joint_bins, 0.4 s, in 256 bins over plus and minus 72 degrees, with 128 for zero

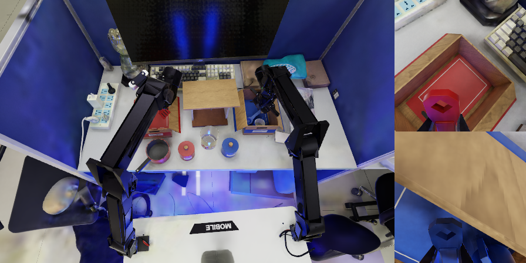R joints 7 145 139 -79 6 67, 504 -267 51, 6 -10 -99, -87 -49 0, 16. L joints -24 121 122 -66 -37 -62, 493 201 206, 53 41 -75, 69 -72 10, 17. Camera 36 48 833, 44 -2 -90, -7 -100 -2

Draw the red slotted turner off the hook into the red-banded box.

128 128 128 128 128 128 0 133 148 165 103 132 123 0
